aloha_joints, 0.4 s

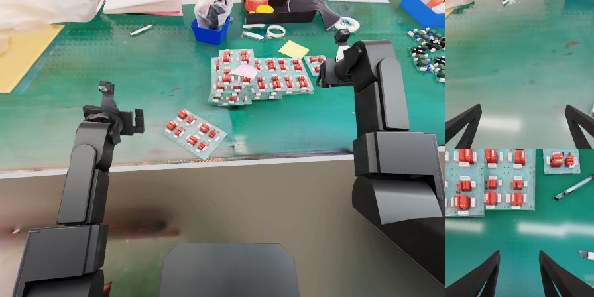R joints -34 13 0 -72 -13 9 78, 698 -287 135, 49 3 -87, 8 -100 1, 46. L joints 6 -15 4 93 5 -3 -43, 605 330 97, 83 13 -54, 5 -98 -17, 99. Torso joints 60. Base. Camera 216 26 557, 50 1 -86, 1 -100 0
[0.112, -0.255, 0.075, 1.620, 0.086, -0.044, -0.752, 0.99, -0.602, 0.220, -0.003, -1.261, -0.226, 0.149, 1.357, 0.46, 0.060, 0.000, 0.000, 0.000]

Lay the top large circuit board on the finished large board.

[0.112, -0.255, 0.075, 1.620, 0.086, -0.044, -0.752, 0.99, -0.602, 0.220, -0.003, -1.261, -0.226, 0.149, 1.357, 0.46, 0.060, 0.021, 0.001, 0.000]
